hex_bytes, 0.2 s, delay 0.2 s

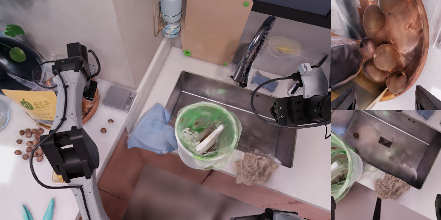R 325 527 265, -4 89 45, 99 -2 12, 98. L -340 710 428, -38 91 18, 91 40 -9, 57. Camera 842, -2 89 45, 100 2 0

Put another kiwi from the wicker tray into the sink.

8008008008008008000007F980880C81380880B6AE
